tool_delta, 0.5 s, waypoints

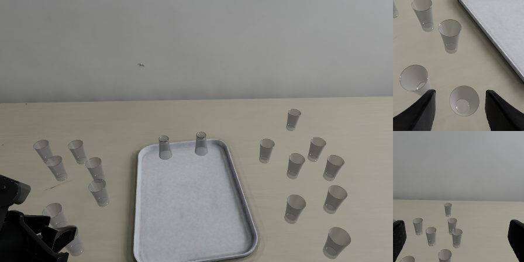R 283 232 182, 1 7 100, 100 -3 -1, 100. L -230 379 231, 26 69 67, 93 0 -36, 46. Camera 462, -1 63 78, 100 2 0

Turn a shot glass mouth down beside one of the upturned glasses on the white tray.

R500500500 L483504531499501502490
